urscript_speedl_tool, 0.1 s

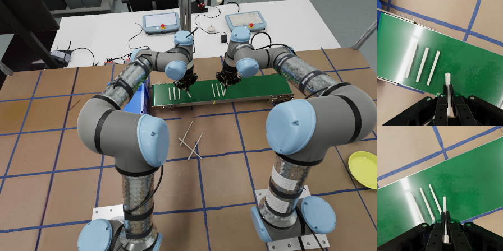R 186 816 665, 0 100 1, 97 0 -26, 5. L -28 815 647, 0 100 0, 90 0 44, 7. Camera 946, -2 89 46, 100 2 0

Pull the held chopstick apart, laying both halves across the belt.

speedl(in_tool([0.029, 0.009, 0.020, 0.00, 0.00, -0.36]), a=5) # right
rq_move(255) # right
speedl(in_tool([0.032, -0.008, 0.019, 0.01, -0.01, 0.33]), a=5) # left
rq_move(255) # left
